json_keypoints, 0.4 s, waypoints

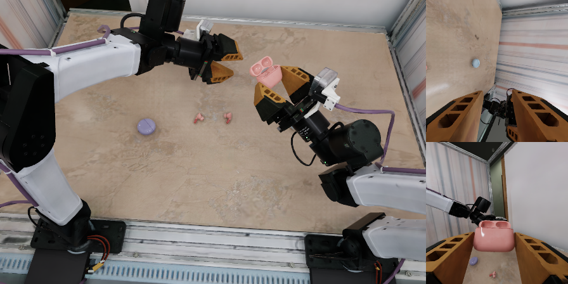R 261 -88 277, 64 69 33, 76 -64 -12, 60. L 352 -16 215, 15 -91 -39, 14 -37 92, 39. Camera -125 8 716, 48 1 -87, 6 -100 2
{"right": {"points": [184.0, -171.1, 237.7, 230.6, -62.1, 282.2, 291.5, -113.8, 272.2]}, "left": {"points": [334.4, 92.7, 262.1, 356.4, -27.3, 242.5, 348.3, -5.4, 188.2]}}

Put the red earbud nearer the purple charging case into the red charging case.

{"right": {"points": [178.8, -174.2, 238.1, 227.4, -66.9, 282.6, 285.0, -116.3, 273.3]}, "left": {"points": [354.7, 71.3, 227.0, 368.7, -24.6, 150.3, 370.9, 23.1, 114.3]}}
